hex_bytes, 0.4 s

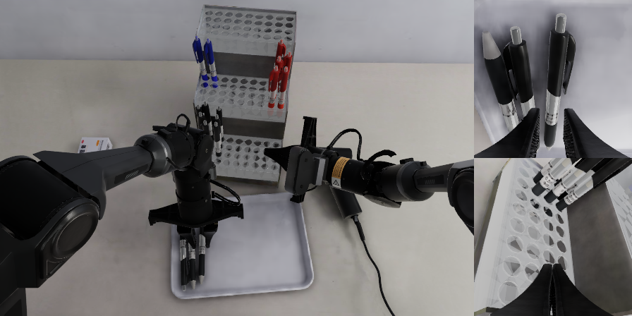R 59 643 408, -78 38 49, 14 -66 74, 0. L -80 685 244, 2 94 -33, 100 0 6, 19. Camera 718, -1 85 52, 100 2 0

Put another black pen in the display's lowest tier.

800800800800800800FFF8067FD82F800800800CEB
